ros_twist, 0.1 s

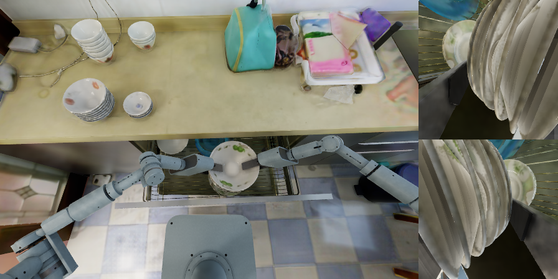R 476 -172 -110, -7 68 -73, 6 -72 -69, 55. L 464 -25 -109, 5 -68 -73, 6 -73 68, 53. Base. Head 0 68. Camera 305 0 642, 37 0 -93, 0 -100 0

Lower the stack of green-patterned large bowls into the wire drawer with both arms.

right_twist: {linear: {x: -0.002, y: 0.002, z: -0.061}, angular: {x: 0.00, y: 0.00, z: 0.00}}
right_gripper: {position: 0.048}
left_twist: {linear: {x: -0.001, y: 0.002, z: -0.061}, angular: {x: 0.00, y: 0.00, z: 0.00}}
left_gripper: {position: 0.047}
cmd_vel: {linear: {x: 0.000, y: 0.000}, angular: {z: 0.00}}
head: {pan: 0.00, tilt: 0.00}
